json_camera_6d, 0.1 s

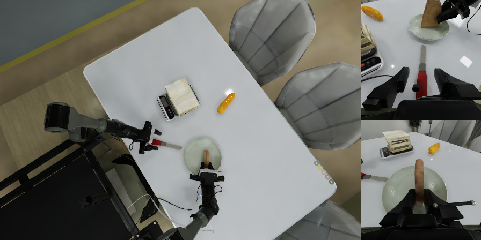R 123 217 1095, 3 -69 72, 100 5 0, 16. L -116 101 1118, 71 30 64, -19 95 -23, 56. Camera 1165, 0 -23 -97
{"right": {"position": [0.123, 0.217, 1.095], "rotation": [0.037, -0.721, -0.692, 0.999, 0.046, 0.005], "gripper": 0.016}, "left": {"position": [-0.116, 0.101, 1.118], "rotation": [0.677, -0.039, -0.735, -0.193, 0.954, -0.229], "gripper": 0.056}}

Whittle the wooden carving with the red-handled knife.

{"right": {"position": [0.121, 0.216, 1.097], "rotation": [0.030, -0.712, -0.702, 0.999, 0.035, 0.007], "gripper": 0.000}, "left": {"position": [-0.116, 0.109, 1.145], "rotation": [0.751, 0.009, -0.660, -0.211, 0.951, -0.227], "gripper": 0.058}}
